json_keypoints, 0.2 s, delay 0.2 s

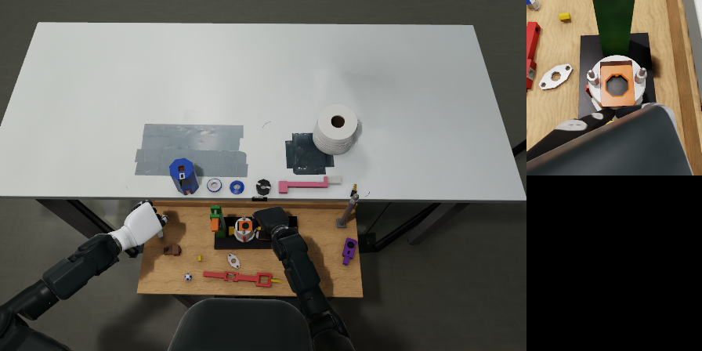R 459 14 -6, -2 60 -80, 100 2 -2, 0, tips -19 104 188, -10 123 182, -19 101 133, -40 110 125, -61 122 120. L 427 302 87, 15 9 -99, 52 -85 0, 71, tips 62 71 158, 54 172 156, 50 112 118, 72 114 107, 94 120 97. Camera 77 -37 1145, 44 2 -90, 5 -100 0
{"right": {"points": [462.2, -57.5, 90.1, 449.2, 14.2, -5.7, 469.2, 14.5, -6.1], "thumb": [-18.7, 104.2, 188.2], "index": [-10.1, 123.3, 181.9], "middle": [-18.6, 100.6, 133.4], "ring": [-40.0, 109.8, 125.4], "little": [-60.8, 122.2, 120.1]}, "left": {"points": [409.5, 291.1, 205.6, 450.7, 262.9, 87.4, 403.5, 340.4, 87.4], "thumb": [61.5, 70.8, 157.9], "index": [54.5, 172.4, 156.4], "middle": [50.3, 112.0, 117.9], "ring": [71.7, 114.1, 106.9], "little": [94.1, 119.6, 96.7]}}

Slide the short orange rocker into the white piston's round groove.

{"right": {"points": [462.5, -53.8, 90.1, 450.0, 18.2, -5.6, 470.0, 18.6, -5.9], "index": [-10.1, 123.9, 182.3]}, "left": {"points": [409.4, 291.1, 205.6, 451.7, 261.1, 87.4, 402.3, 342.2, 87.3], "thumb": [61.5, 71.4, 158.1], "index": [54.5, 172.3, 156.4]}}
